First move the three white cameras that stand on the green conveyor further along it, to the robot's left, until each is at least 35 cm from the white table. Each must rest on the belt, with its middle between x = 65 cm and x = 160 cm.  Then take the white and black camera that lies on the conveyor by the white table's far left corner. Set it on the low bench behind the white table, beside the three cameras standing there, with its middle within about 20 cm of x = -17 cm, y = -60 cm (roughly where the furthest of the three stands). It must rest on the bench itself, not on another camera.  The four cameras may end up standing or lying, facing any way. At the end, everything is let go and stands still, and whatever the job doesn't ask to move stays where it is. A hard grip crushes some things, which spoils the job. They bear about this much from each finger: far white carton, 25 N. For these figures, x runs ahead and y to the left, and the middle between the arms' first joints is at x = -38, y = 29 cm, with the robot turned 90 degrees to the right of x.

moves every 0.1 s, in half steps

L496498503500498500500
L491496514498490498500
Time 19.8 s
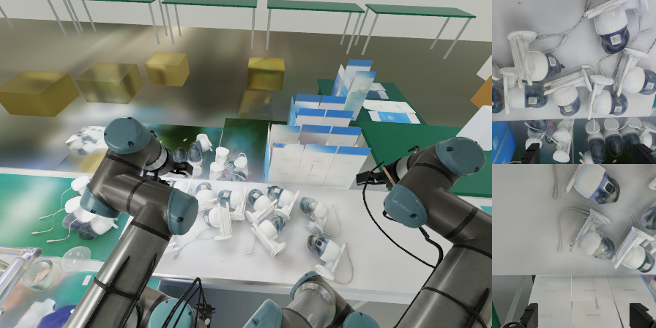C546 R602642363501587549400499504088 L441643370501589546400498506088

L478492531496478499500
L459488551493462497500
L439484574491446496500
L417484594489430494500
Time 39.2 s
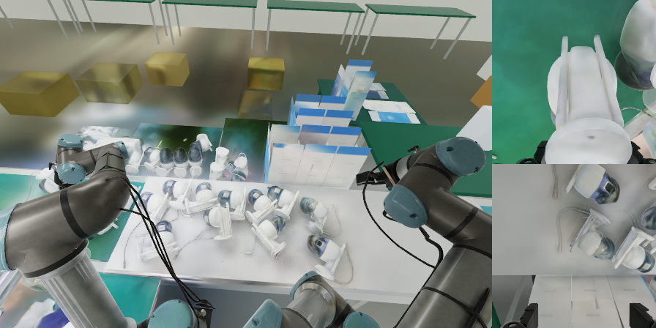C546 R602642363501587549400499504088 L308709381458586471557500418072

hold
L502506500
L502508500
L502508500
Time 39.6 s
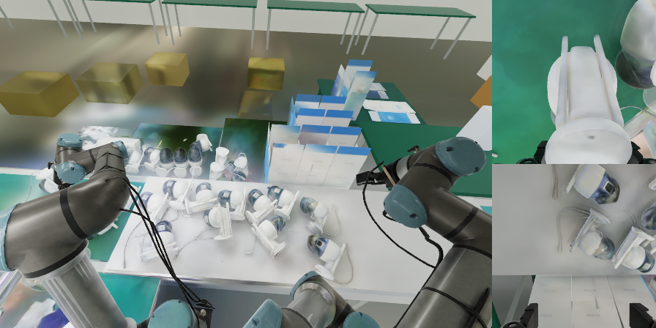C546 R602642363501587549400499504088 L307709381458586472557500418072

L504508499
L502506500
L502504500
hold
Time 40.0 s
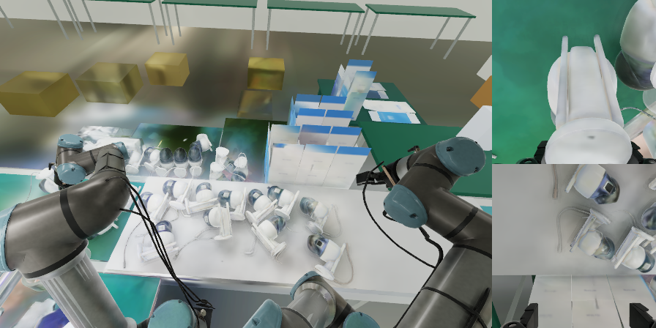C546 R602642363501587549400499504088 L308710381458586472557500418072

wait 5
L493500506500502498490
L475500517501508496490
L446502535501516494490
L410504551503524493490
L373506569505532493490
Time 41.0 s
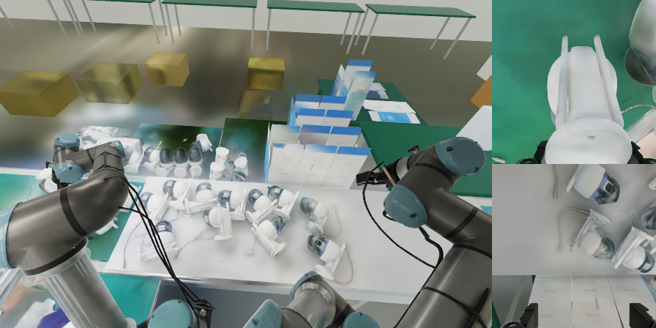C546 R602642363501587549400499504088 L303710385459587474552499414072

L341510579505542493490
L314512581505548493490
L295516576505554495490
L283518567504558499490
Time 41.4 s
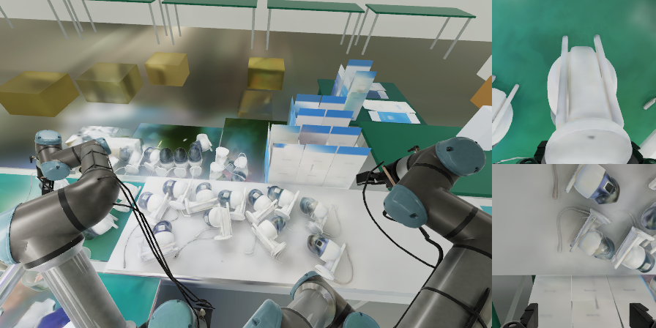C546 R602642363501587549400499504088 L285711393458589482537499407072

L280520553502560502490
L287522535501560506490
L300522520500556508490
L324520507500550510490
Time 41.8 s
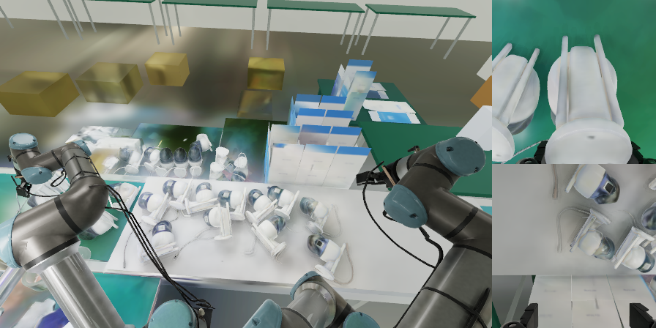C546 R602642363501587549400499504088 L257714400454589495511500401072

L355516499500542510490
L393512495500530508490
L431506494499520506490
L460504496499512504490
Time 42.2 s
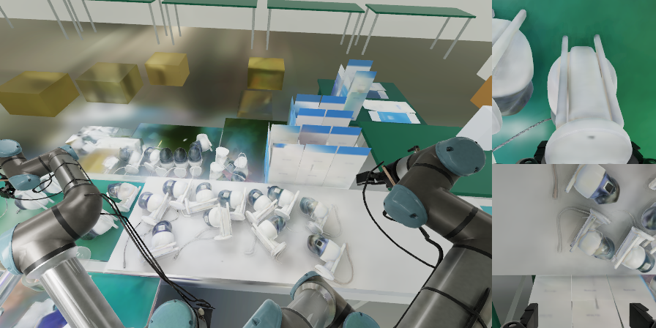C546 R602642363501587549400499504088 L242716400451587502496500400072

L479500496500506502490
L489500498
L493498497
L496498499
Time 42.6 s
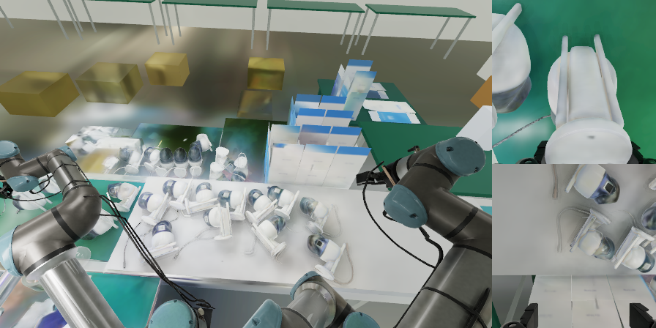C546 R602642363501587549400499504088 L241716400450587503494500400072

L496498499
hold
hold
hold
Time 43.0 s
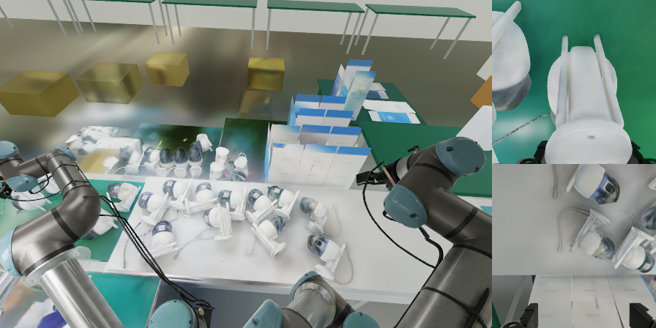C546 R602642363501587549400499504088 L240716399450587503494500400072

L502512500
L502524500498498500490
L502526500
L502524500
L502518500498500500514
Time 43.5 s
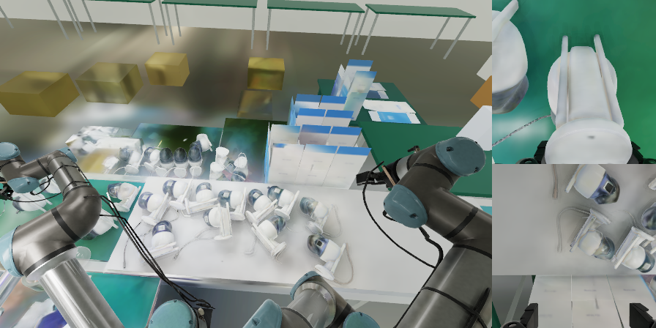C546 R602642363501587549400499504088 L240718399450587503495500400072

L502510502500500500509
L502508502500500500509
L502506502500500500509
L502504502500500500509
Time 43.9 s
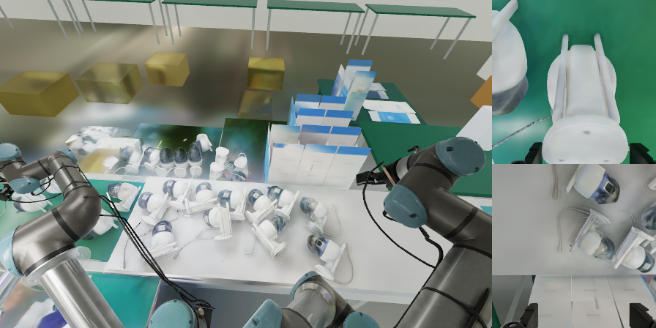C546 R602642363501587549400499504088 L240719399450586503495500400082

L504504501
L502502502
hold
hold
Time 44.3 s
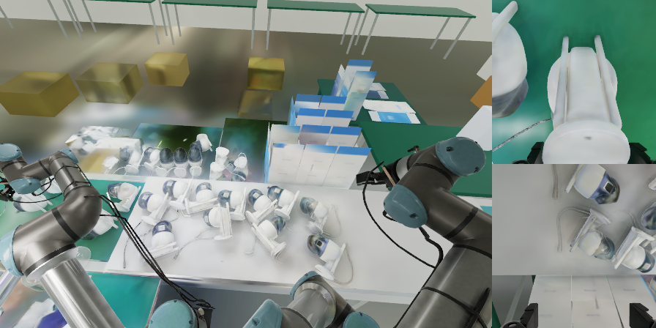C546 R602642363501587549400499504088 L240720399450587502495500400081

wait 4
L518458498500500500507
L536418497500500500507
L567390497500500500507
L593376495500500500507
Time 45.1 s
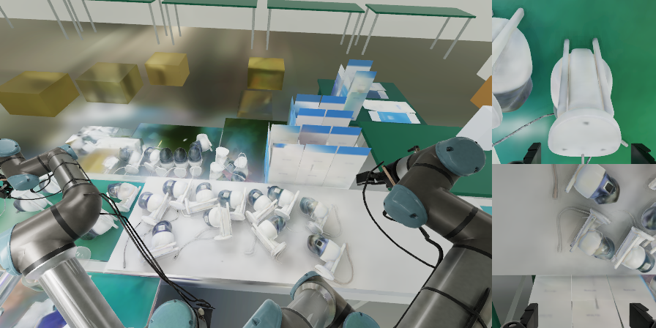C546 R602642363501587549400499504088 L244712399450587502495500400086

L581404496
L560434496
L536464497
L520482496
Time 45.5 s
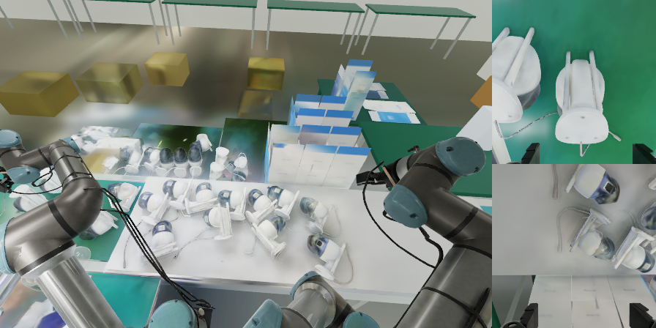C546 R602642363501587549400499504088 L252703399450587502495500400087

L510492498
L504496499
hold
hold
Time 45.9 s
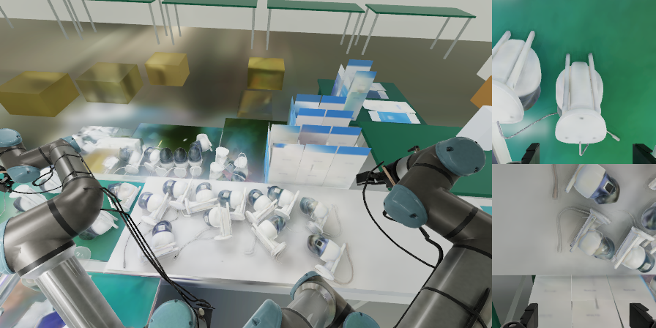C546 R602642363501587549400499504088 L253701399450587502495500400087

L496504501
L496504501
L496504501
L496504501
L498506498
L500504498
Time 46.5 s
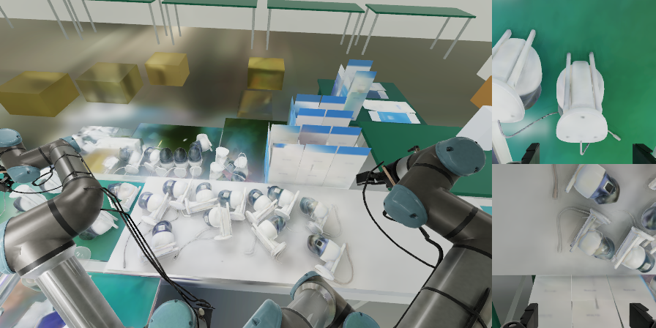C546 R602642363501587549400499504088 L253702399450586502495500400087

hold
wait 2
L508500500
L529500502500494498500
L562498502501488496500
